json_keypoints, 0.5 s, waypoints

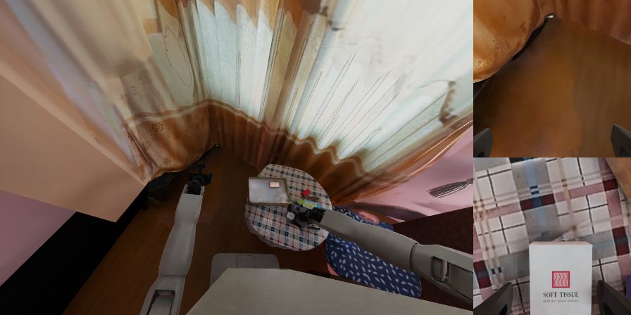R 379 -310 16, 17 30 -94, 86 -52 -1, 64. L 588 289 218, 76 7 -65, -5 -99 -17, 89. Base. Camera 162 60 966, 60 1 -80, 1 -100 0
{"right": {"points": [359.0, -346.0, 129.1, 343.1, -288.3, 16.9, 415.3, -331.8, 16.0]}, "left": {"points": [497.3, 280.5, 296.2, 585.6, 235.6, 209.1, 590.6, 343.2, 227.3]}, "base": [0.0, 0.0, 0.000]}

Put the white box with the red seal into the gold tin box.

{"right": {"points": [359.0, -345.8, 129.1, 371.0, -304.5, 16.6, 388.1, -314.8, 16.5]}, "left": {"points": [497.3, 280.5, 296.2, 585.6, 235.3, 209.1, 590.7, 343.5, 227.3]}, "base": [0.0, 0.0, -0.001]}
